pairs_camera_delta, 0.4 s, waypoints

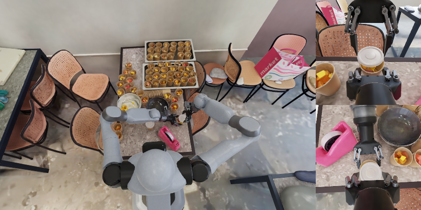R 209 109 1366, -30 45 84, -2 -88 47, 74. L 200 139 1415, 79 22 58, 11 88 -47, 64. Camera 1356, -1 -47 -88

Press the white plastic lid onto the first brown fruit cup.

R: position x=-12 y=+7 z=+4 rotation rx=-0.1 ry=-0.1 rz=+0.1 grip=-10 | L: position x=+0 y=+0 z=+0 rotation rx=+0.0 ry=+0.1 rz=-0.1 grip=-7
